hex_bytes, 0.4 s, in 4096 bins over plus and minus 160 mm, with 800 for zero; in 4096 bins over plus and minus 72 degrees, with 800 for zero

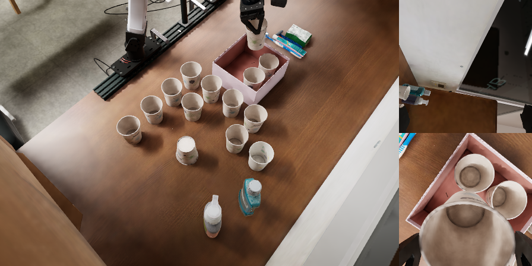R 176 647 714, 30 95 -11, -10 -9 -99, 71. L 463 575 855, 20 1 -98, 24 -97 4, 91. Camera 871, 0 89 46, 100 0 0

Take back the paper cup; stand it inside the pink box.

80178E8328277807CE51D8007FA7FE7FF7FF9CA0A2
